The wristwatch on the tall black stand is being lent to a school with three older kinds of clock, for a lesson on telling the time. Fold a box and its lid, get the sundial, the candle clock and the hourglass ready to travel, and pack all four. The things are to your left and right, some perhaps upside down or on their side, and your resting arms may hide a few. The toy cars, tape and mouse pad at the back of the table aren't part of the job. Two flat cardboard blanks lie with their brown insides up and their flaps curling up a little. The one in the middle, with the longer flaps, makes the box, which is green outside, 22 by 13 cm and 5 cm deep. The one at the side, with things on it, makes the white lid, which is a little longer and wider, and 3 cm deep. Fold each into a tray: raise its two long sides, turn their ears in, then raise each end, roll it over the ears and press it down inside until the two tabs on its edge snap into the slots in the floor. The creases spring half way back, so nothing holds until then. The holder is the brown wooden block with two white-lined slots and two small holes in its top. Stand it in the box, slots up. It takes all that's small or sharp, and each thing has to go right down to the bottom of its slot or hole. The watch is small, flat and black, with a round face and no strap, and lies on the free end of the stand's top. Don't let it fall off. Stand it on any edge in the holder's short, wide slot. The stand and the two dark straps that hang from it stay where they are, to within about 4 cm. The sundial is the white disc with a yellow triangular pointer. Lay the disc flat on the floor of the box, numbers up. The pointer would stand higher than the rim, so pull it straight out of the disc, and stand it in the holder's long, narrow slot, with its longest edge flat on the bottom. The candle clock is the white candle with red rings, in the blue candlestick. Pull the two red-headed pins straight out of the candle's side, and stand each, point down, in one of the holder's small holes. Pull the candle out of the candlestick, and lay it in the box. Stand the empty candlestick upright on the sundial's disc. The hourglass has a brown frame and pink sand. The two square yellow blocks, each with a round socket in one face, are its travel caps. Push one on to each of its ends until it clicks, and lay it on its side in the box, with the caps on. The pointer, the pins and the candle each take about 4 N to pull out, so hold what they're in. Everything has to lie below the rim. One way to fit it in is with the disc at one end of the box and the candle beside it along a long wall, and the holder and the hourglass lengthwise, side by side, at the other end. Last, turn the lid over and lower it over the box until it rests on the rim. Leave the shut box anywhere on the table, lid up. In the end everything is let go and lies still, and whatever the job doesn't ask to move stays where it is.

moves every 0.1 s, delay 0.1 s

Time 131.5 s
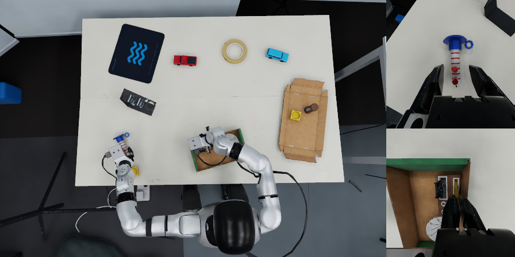C584 R508800263473596491471500596006e554740242 L421796258474576560591499540047e445735194

hold
hold
hold
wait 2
R500500499499499500514
R500500499499499500505
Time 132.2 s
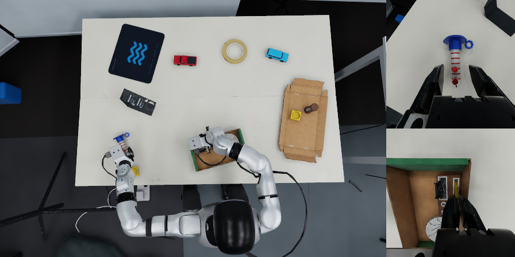C584 R508800263473596491470501596007e554740242 L421796258474576560591499540047e445735194

hold
hold
hold
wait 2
R503492501 L498508505502499494500
R505483501 L495515509504498488500
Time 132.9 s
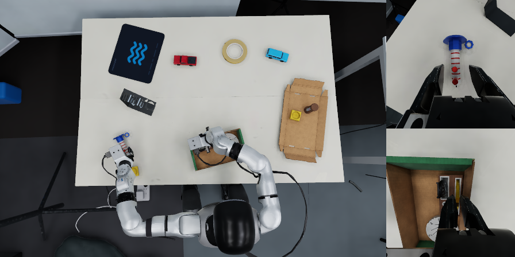C584 R508800263473596491470501595011e554739242 L421796259475576560592498540047e445735194

R506477501 L493517508503497490500
R504477500 L493516500499498495500
R503480499 L497512499498499498500
R502483499 L499509501e502514503
R502486499 L500508501499500498500e502513502
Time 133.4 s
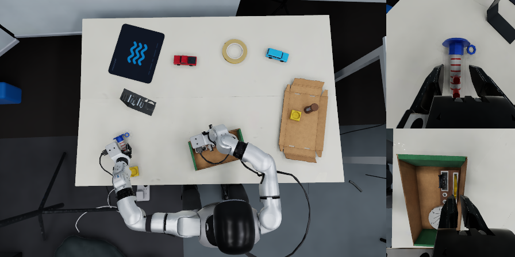C584 R511792265474596492470500595010e557735243 L419801262481576563590487543047e445743197

R501489499 L500505502
R500492499 L498503503
R499495499 L501506505
R499496499 L501508505
R499497500 L501510504
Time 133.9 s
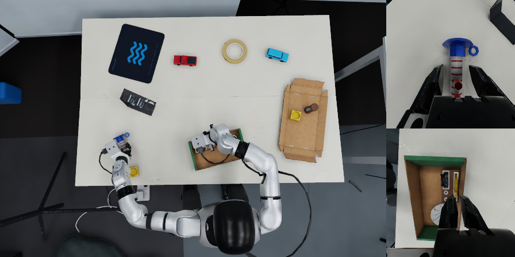C584 R511789265474596492470500595010e558733243 L418803264482576563589486543047e446746199

R499497500 L502507501
R499497500 L502505500
R499497500 L503503500
L503502501
L504502500
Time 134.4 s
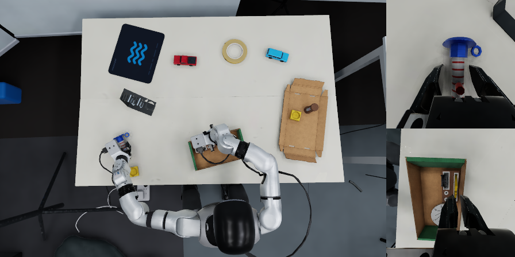C584 R511788265473596491470501595010e558733243 L418804265481576562589487543047e447748200

L504502500
L503502501
L502501501
hold
hold
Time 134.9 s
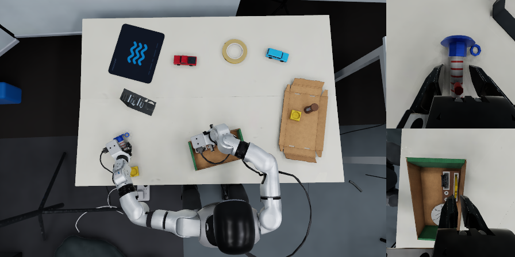C584 R511788265473596491470501595010e558732243 L419805264482576562589486543047e447748200

hold
hold
R500500500500500500534 L500500501500500500460
R500500500500500500534 L500500500500500500460
R500500500500500500521 L500500500500500500468
